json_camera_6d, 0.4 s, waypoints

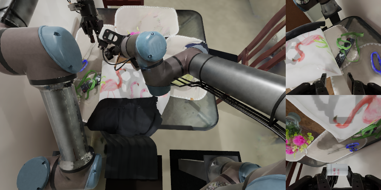R -130 -208 626, -52 -26 81, -73 64 -26, 44. L -244 -285 748, 13 87 48, -85 -15 50, 46. Camera 760, 0 -39 -92
{"right": {"position": [-0.130, -0.208, 0.626], "rotation": [0.448, 0.725, 0.522, -0.727, 0.636, -0.259], "gripper": 0.044}, "left": {"position": [-0.244, -0.285, 0.748], "rotation": [-0.505, 0.475, -0.720, -0.854, -0.153, 0.498], "gripper": 0.046}}

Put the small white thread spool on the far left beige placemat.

{"right": {"position": [-0.130, -0.208, 0.625], "rotation": [0.448, 0.725, 0.522, -0.727, 0.636, -0.259], "gripper": 0.004}, "left": {"position": [-0.144, -0.229, 0.613], "rotation": [-0.727, 0.635, -0.260, -0.479, -0.198, 0.855], "gripper": 0.046}}
